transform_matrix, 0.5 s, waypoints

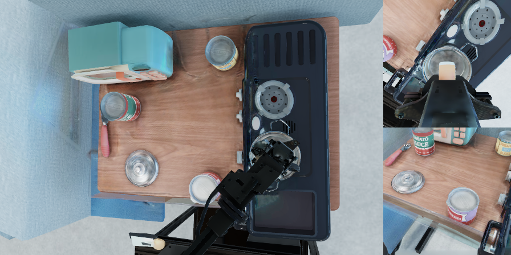R 309 -217 126, 0 -1 -100, 67 -74 1, 25. Camera 357 -237 749, 1 28 -96, 5 -96 -28
matrix: 0.743 0.669 0.000 0.309 0.669 -0.743 -0.010 -0.217 -0.006 0.007 -1.000 0.126; gripper: 0.025

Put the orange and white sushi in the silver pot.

matrix: 0.737 0.675 0.006 0.317 0.675 -0.737 -0.005 -0.207 0.001 0.008 -1.000 0.108; gripper: 0.000
